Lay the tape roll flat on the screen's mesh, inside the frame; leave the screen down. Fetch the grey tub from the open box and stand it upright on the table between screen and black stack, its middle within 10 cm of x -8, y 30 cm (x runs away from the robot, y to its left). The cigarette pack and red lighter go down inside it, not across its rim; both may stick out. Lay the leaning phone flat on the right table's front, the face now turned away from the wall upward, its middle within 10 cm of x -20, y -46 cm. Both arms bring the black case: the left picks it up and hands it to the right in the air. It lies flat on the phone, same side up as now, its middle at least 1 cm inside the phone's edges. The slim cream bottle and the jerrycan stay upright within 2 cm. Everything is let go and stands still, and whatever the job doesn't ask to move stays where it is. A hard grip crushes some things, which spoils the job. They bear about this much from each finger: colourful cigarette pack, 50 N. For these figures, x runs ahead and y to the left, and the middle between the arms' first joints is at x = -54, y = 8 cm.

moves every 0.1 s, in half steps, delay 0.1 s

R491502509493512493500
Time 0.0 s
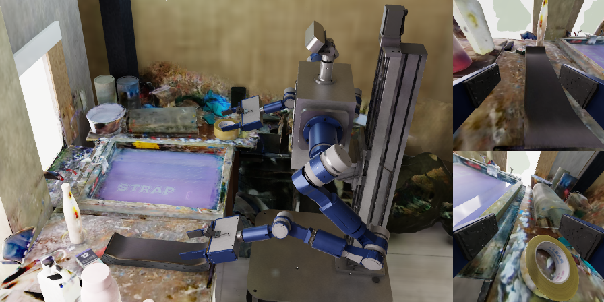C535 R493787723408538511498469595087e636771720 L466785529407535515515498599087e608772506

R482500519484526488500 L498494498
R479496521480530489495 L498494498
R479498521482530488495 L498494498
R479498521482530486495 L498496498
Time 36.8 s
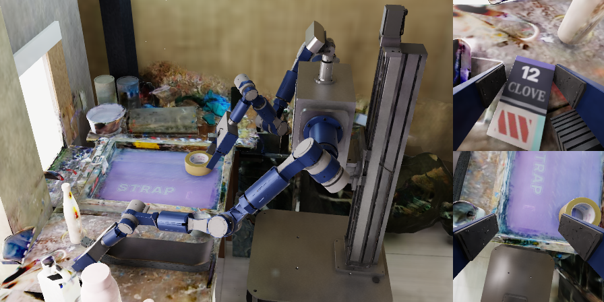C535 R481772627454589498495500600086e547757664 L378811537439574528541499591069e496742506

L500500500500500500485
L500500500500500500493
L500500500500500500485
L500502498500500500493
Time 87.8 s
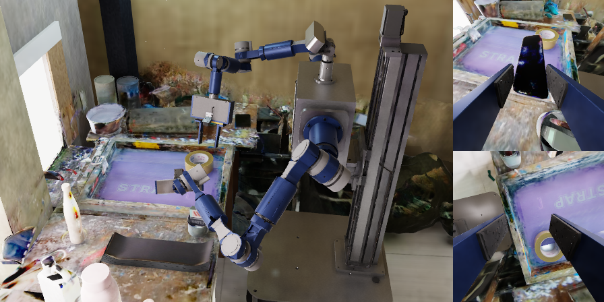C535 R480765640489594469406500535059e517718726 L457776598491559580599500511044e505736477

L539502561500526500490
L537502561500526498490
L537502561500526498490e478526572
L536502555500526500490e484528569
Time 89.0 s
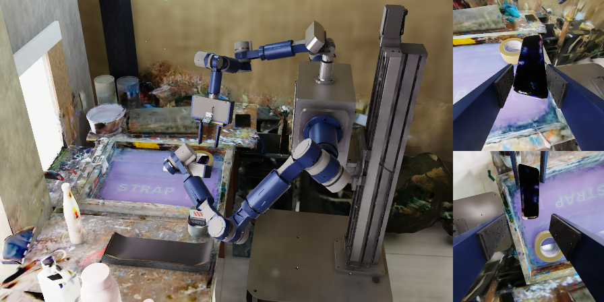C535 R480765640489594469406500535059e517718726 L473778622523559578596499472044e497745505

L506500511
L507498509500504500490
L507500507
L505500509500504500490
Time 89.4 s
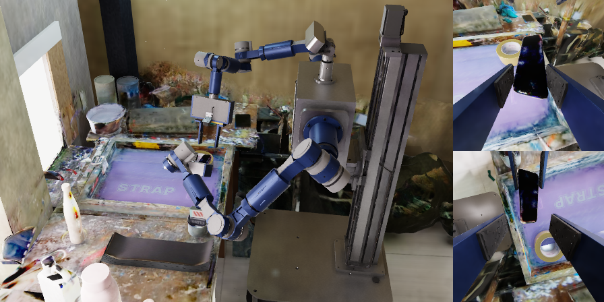C535 R480765640489594469406500535059e517718726 L474778624525559577595500470044e496745508

L503500508e502508516
L503500504e503508510
hold
hold
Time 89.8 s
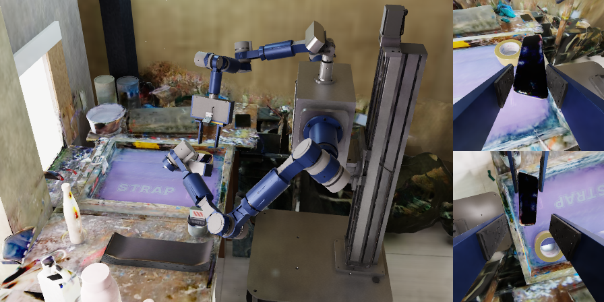C535 R480765640489594469406500535059e517719726 L475778625526559576595500468044e496745510

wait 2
R499522490
R495538480
R497534482
R498528488500500500495
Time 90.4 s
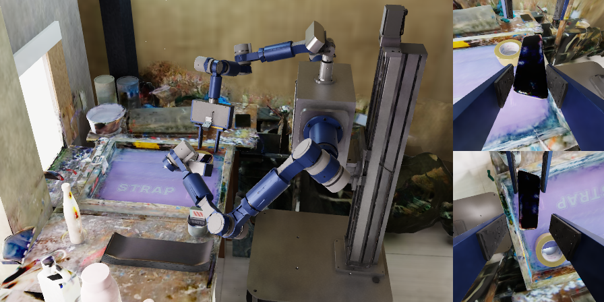C535 R480769638488594469407500535059e517721724 L475778625526559576595500468044e496745510

R497526490500500500495
R497522490
R499518492
R499514494
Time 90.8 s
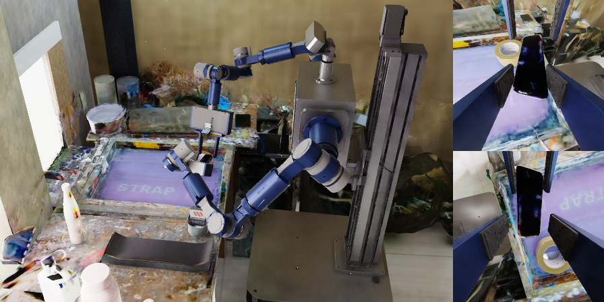C535 R480774636488594469407500536055e517724723 L475778625526559576595500468044e496746510

R500508498
R500506498
R498508498
R497510496
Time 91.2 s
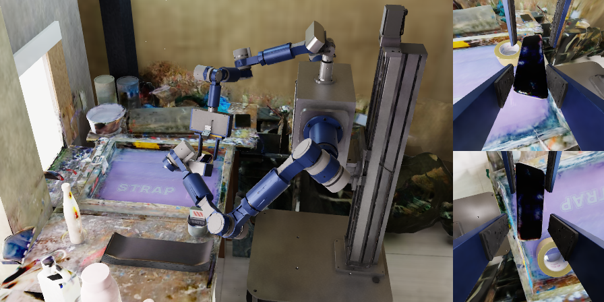C535 R479776635488594469407500536055e517725722 L475778625526559576595500468044e496746510

R499510496
R499508496
R500506498
hold
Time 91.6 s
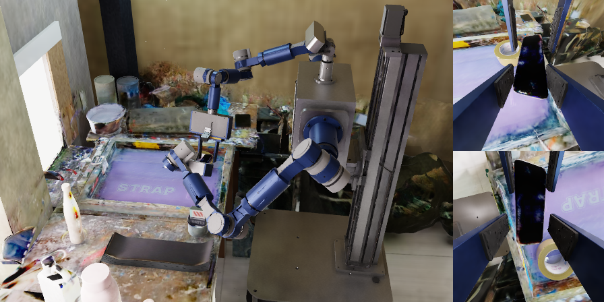C535 R479778635489594469407500536055e518726722 L475778625526559576595500468044e496746510

hold
R500500500500500500463
R498500500500500500463
R500500500500500500481
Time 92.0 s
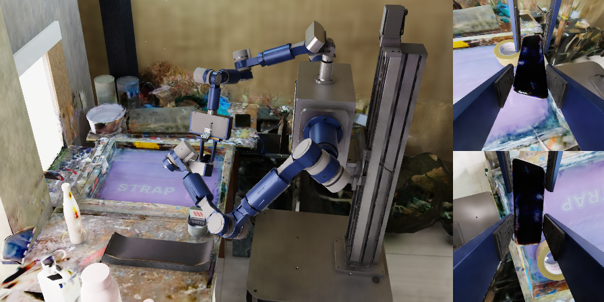C535 R479778635488594469407500536039e518726722 L475778625526559576595500468044e496746510

R500500500500500500481
R500500500500500500481
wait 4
L500500500500500500523
L500500500500500500523
L500500500500502500512
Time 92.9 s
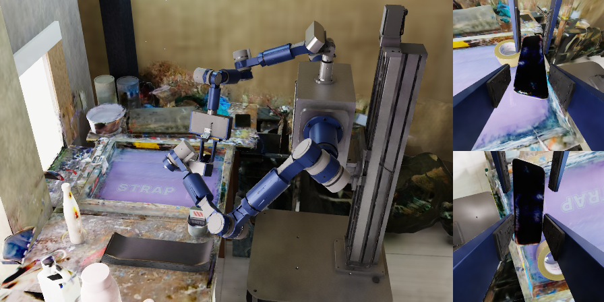C535 R479779635488594469407500536039e518726722 L475778625526559576595500468060e496746510

hold
hold
hold
L494484483
L489468465
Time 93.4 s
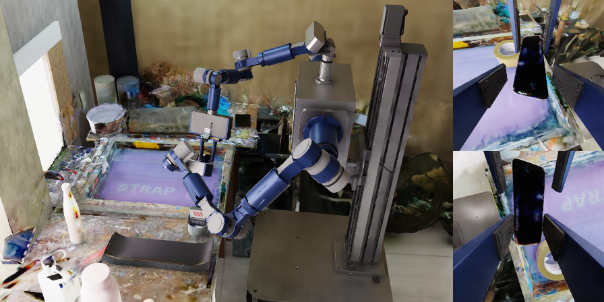C535 R479779635488594469407500536039e518726722 L475778625527559576595499467066e496746510

L486466458
L483470454
L481474452
L483474452
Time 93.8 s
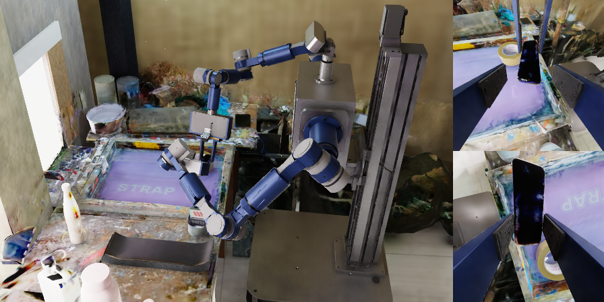C535 R479779635488594469407500536039e518726722 L472771617527558576594499467066e496742504

L490486471
L490488475
L490486469
L488486469
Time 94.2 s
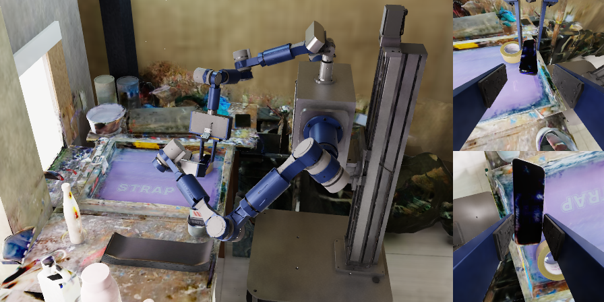C535 R479779635488594469407500536039e518726722 L470767610527558576594499467066e496740500

L494492485
L496492486
L496492484
L494492485
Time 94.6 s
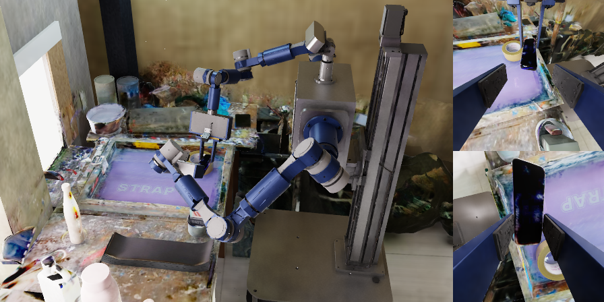C535 R479779635488594469407500536039e518726722 L469766606527558576594499467066e496738498

L496494488
L497496490
L497496490
L497494490
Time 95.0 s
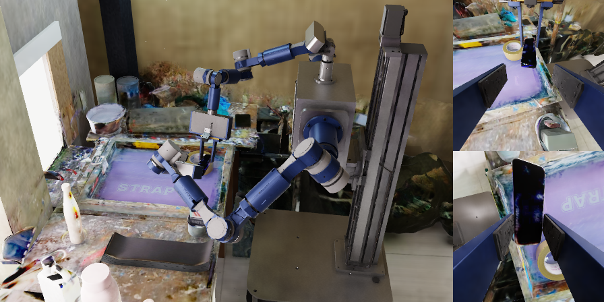C535 R479779635488594469407500536039e518726722 L468764604527558576594499467066e496738497

L497494490
L497496492
hold
hold
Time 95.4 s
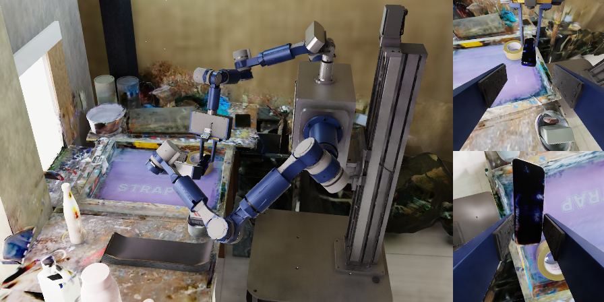C535 R479779635488594469407500536039e518726722 L467763602527558576594499467066e496737496

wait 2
R498498500e500502498
R490494501498506502490e501508496
R480490503497514505490e503518495
R469484506497520507490e507526493
R458478514495528509490e509534491
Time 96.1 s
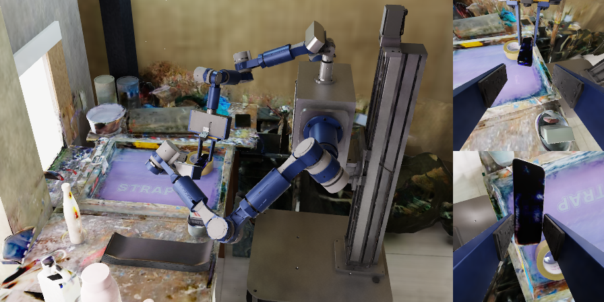C535 R477778635485594468408499540039e518728721 L467763602527558576594499467066e496737496

R447472524491536509490e513542490
R439472539489544510490e515546490
R431472558489552508490e519550489
R431474583489560506490e522552487
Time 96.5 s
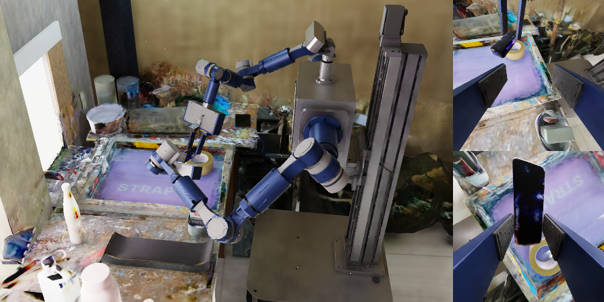C535 R464771642469590470425496566039e521737719 L467763602527558576594499467066e496737496

R432480607486570504490e527556488
R442492631486578502490e531558488
R458504657486586500490e533558487
R479518677485592496490e537556489
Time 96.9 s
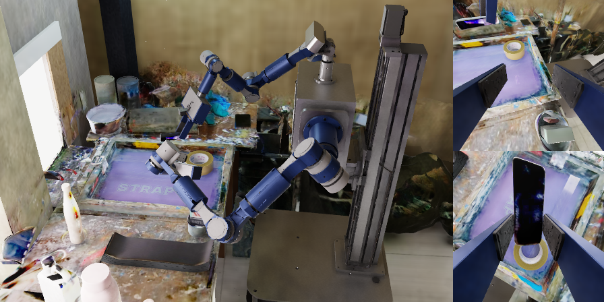C535 R452768663454587480463501593039e525747717 L467763602527558576594499467066e496737496

R505532693487596494490e539554488
R536546699488598490490e541552488
R567556699488600488490e541548490
R595560688490600487490e541546492
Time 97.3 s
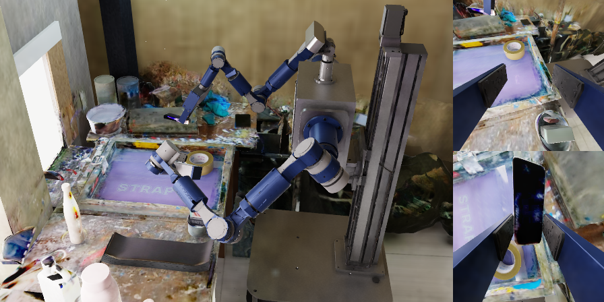C535 R452773703452588506532511594039e533758714 L467763602527558576594499467066e496737496

R619562669492596485490e541542492
R634560647494592485490e539538492
R640554622496584484490e538534495
R639546595496576486490e536528495
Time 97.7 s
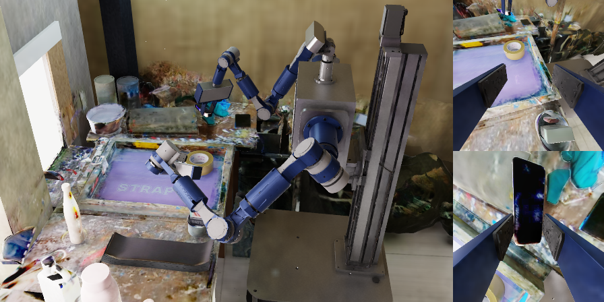C535 R479787743477593529590509542039e542768713 L467763602527558576594499467066e496737496

R627536573498566488490e532524496
R608528551501552490490e526518496
R579518533501538492490e520514497
R547512516499522496490e510506499
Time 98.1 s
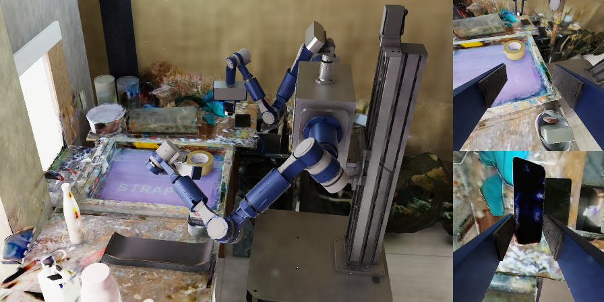C535 R504793757499594534600501499039e548772712 L467763602527558576594499467066e496737496

R517504506500508498490e504502499
R504502501
hold
hold
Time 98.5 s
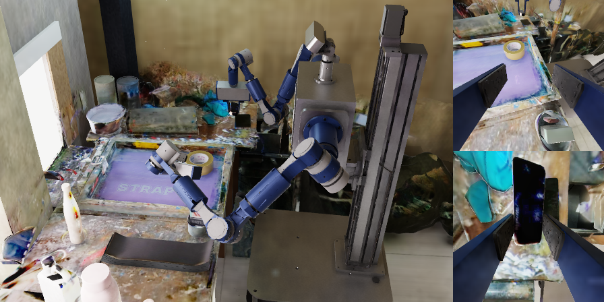C535 R508794758502594534600500493039e550774712 L467763602527558576594499467066e496737496

hold
R521518505
R538534513
R528524510
R523520507
R525524509
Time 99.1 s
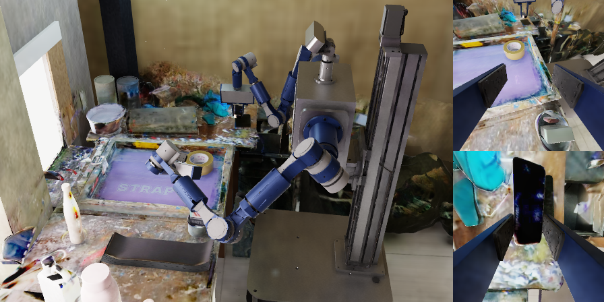C535 R514799760503594534600500492039e555777711 L467763602527558576594500467066e496737496

R525526509
R515514504
R508514501
R504518501
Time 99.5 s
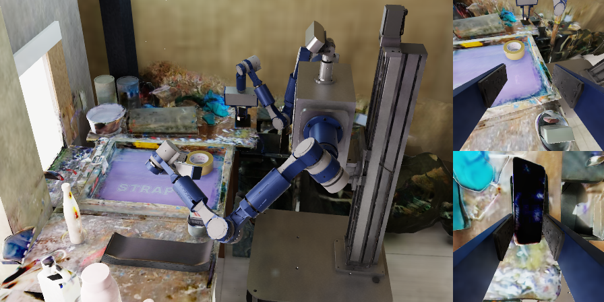C535 R518803761503594534600500492039e560779710 L467763602527558576594500467066e496737496

R504518501
R502514502
R502512500
R502512500
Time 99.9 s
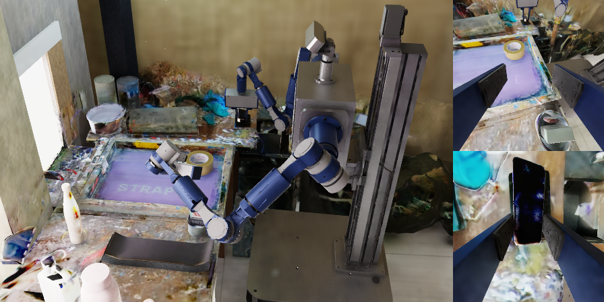C535 R518806762502594534600500493039e562780709 L467763602527558576594500467066e496737496

R502510500
R502510500
R502510500
R502506500
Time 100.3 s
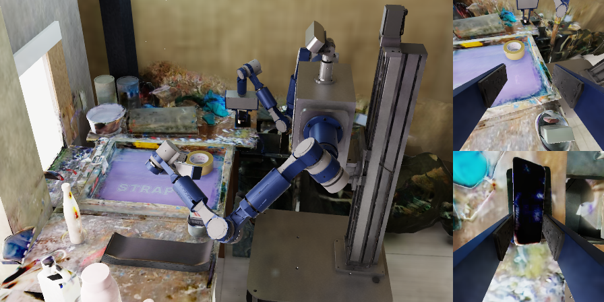C535 R518808762502594534600500493039e563780708 L467763602527558576594500467066e496737496

hold
R500500500500500500523
R500500500500500500523
R500500500500500500511
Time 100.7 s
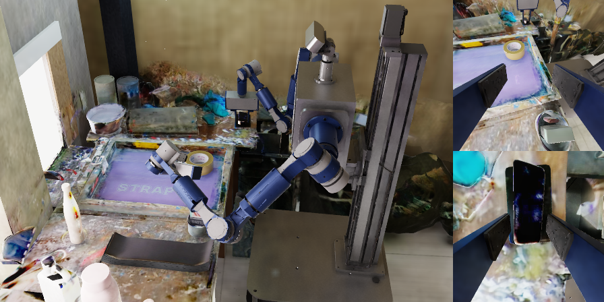C535 R518808762502594534600500493055e563781708 L467763602527558576594500467066e496737496

hold
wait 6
R493458497504500499500
R489416492508500499500
R471402482516500500500
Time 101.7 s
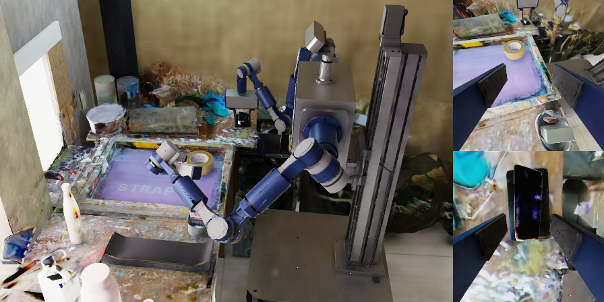C535 R518803761503593535600499492060e561779709 L467763602527558576594500467066e496737496

R460406473524500499500
R473446482516500500500
R492486497
hold
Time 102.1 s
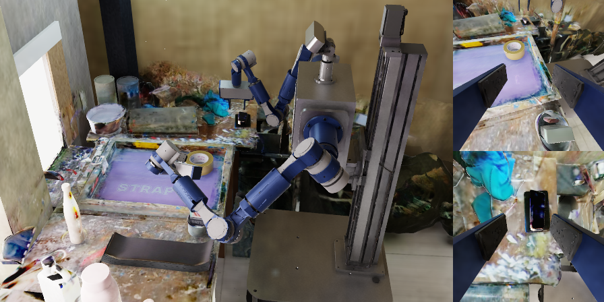C535 R512788757503589546600500493060e552775712 L467763602527558576594500467066e496737496

hold
hold
hold
hold
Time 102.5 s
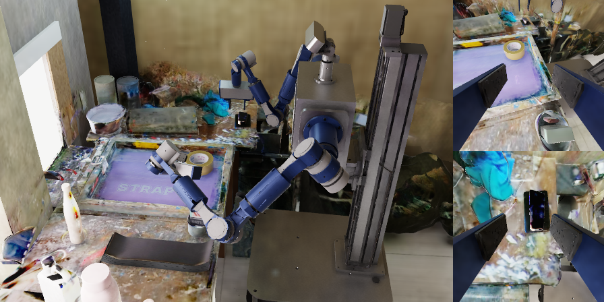C535 R512788757503589546600500493060e552775712 L467763602527558576594500467066e496737496

hold
hold
hold
hold
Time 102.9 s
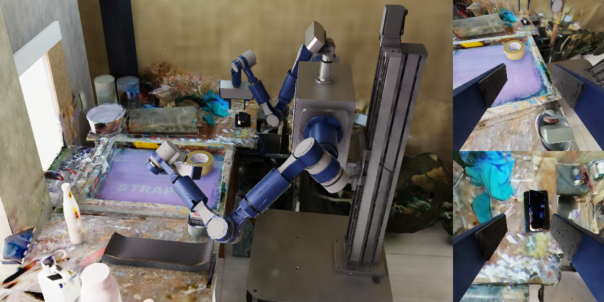C535 R512788757503589546600500493060e552775712 L467763602527558576594500467066e496737496

hold
hold
hold
hold
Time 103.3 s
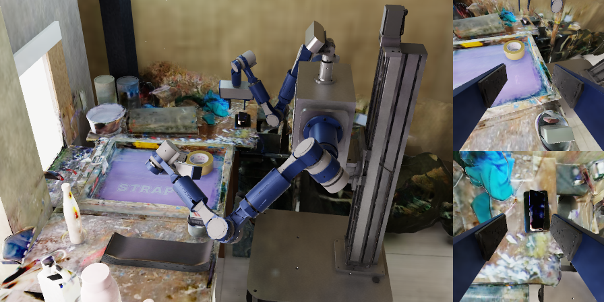C535 R512788757503589546600500493060e552775712 L467763602527558576594500467066e496737496

done
